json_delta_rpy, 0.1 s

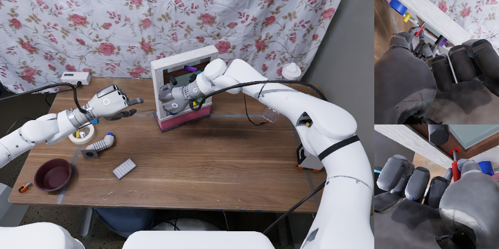R 645 77 254, 82 27 -51, 44 -87 25, 13, tips -35 -156 229, -33 -176 231, -13 -144 135, 8 -147 132, 29 -154 129. L 558 192 300, 68 -39 -63, 35 -58 73, 30, tips -60 146 225, -60 185 225, -25 147 126, -5 153 128, 13 161 121. Camera -9 17 968, 59 -1 -81, 1 -100 2

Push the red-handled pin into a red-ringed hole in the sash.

{"right": {"position": {"x": 2.5, "y": 1.6, "z": -0.1}, "grip": 0.00}, "left": {"grip": 0.33}}
